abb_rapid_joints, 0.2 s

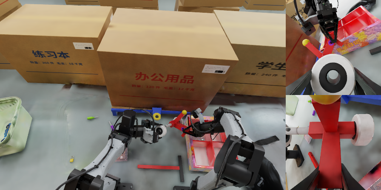R joints -20 97 68 -74 -50 -55, 280 -168 144, 13 77 -63, 52 -59 -62, 28. L joints -16 70 34 2 58 66, 248 -19 189, 20 -93 -30, -82 1 -57, 60. Camera -57 55 863, 62 2 -79, 5 -100 1
T_ROB_R: MoveAbsJ [-20.3,96.9,67.5,-74.4,-49.9,-55.2], vmax, fine, tool0;
T_ROB_R: g_MoveTo 28.0;
T_ROB_L: MoveAbsJ [-15.8,69.6,34.1,1.9,57.7,66.2], vmax, fine, tool0;
T_ROB_L: g_MoveTo 59.7;

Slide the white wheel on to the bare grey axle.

T_ROB_R: g_MoveTo 0.0;
T_ROB_L: MoveAbsJ [-16.4,72.5,36.4,7.5,61.3,67.4], vmax, fine, tool0;
T_ROB_L: g_MoveTo 19.4;
